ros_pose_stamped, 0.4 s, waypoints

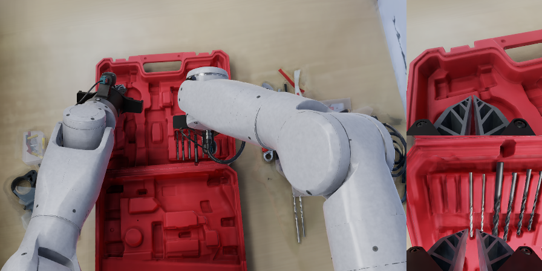R 522 -85 46, 16 -2 -99, 15 99 1, 7. L 664 88 32, 69 -25 -68, -35 -94 0, 2. Camera 110 4 1101, 36 -7 -93, -19 -98 0
right_pose: {position: {x: 0.5221, y: -0.0853, z: 0.0462}, orientation: {x: 0.077, y: 0.994, z: -0.003, w: 0.082}}
right_gripper: {position: 0.0074}
left_pose: {position: {x: 0.6640, y: 0.0883, z: 0.0316}, orientation: {x: 0.902, y: -0.161, z: 0.395, w: 0.070}}
left_gripper: {position: 0.0017}

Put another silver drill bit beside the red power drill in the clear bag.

right_pose: {position: {x: 0.5209, y: -0.0864, z: 0.0416}, orientation: {x: 0.076, y: 0.994, z: -0.006, w: 0.080}}
right_gripper: {position: 0.0072}
left_pose: {position: {x: 0.6579, y: 0.0937, z: 0.0218}, orientation: {x: 0.907, y: -0.160, z: 0.385, w: 0.066}}
